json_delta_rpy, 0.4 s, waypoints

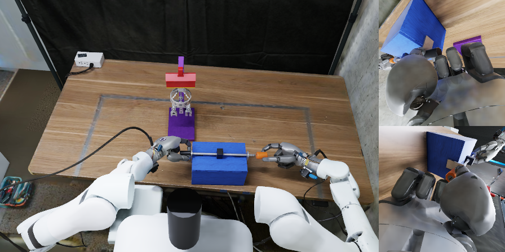R 380 -256 140, -13 98 -13, -86 -4 50, 24, tips 11 -143 237, 15 -181 242, 17 -136 140, 37 -141 133, 51 -143 120. L 364 41 140, 7 -62 -78, 99 12 0, 18, tips -34 149 236, -33 176 237, -8 145 143, 13 145 141, 30 153 122. Camera -339 -14 1292, 59 5 -81, 9 -100 1

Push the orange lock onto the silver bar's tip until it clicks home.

{"right": {"position": {"x": -1.5, "y": 10.9, "z": 0.1}, "rotation": {"roll": 0.0, "pitch": 0.1, "yaw": 0.0}, "grip": 0.01, "thumb": {"thumb_x": -0.1, "thumb_y": 0.3, "thumb_z": 0.1}, "index": {"index_x": 0.1, "index_y": 0.5, "index_z": -0.2}, "middle": {"middle_x": 0.0, "middle_y": -0.1, "middle_z": -0.1}}, "left": {"position": {"x": -0.2, "y": 0.3, "z": -0.1}, "rotation": {"roll": 0.0, "pitch": -0.1, "yaw": -0.1}, "grip": 0.00, "thumb": {"thumb_x": -0.1, "thumb_y": -0.1, "thumb_z": 0.1}, "index": {"index_x": 0.2, "index_y": -0.4, "index_z": -0.1}, "ring": {"ring_x": 0.1, "ring_y": -0.1, "ring_z": 0.1}}}
